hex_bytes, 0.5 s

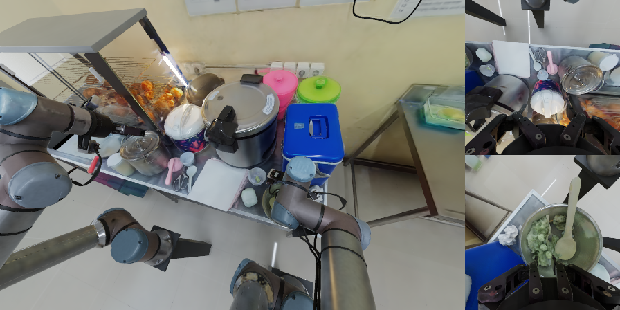R 154 721 227, 6 99 10, -91 9 -41, 32. L -447 415 396, 13 87 48, -97 0 26, 88. Camera 847, -12 84 53, 99 14 0

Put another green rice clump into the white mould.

81A7FF80080281A7FBA14800800800800800800000
